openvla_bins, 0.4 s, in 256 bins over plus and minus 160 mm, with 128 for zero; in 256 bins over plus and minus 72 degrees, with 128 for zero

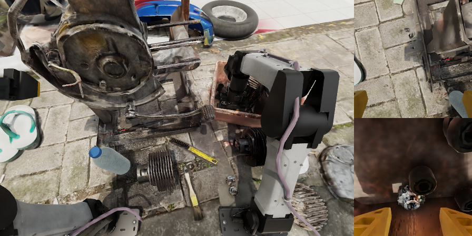R 231 -17 618, 6 69 72, 97 14 -22, 47. L -388 -65 336, 3 4 100, 100 0 -3, 94. Camera 565, -1 -51 -86

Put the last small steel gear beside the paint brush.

128 133 136 128 128 128 127 128 128 128 128 128 128 255
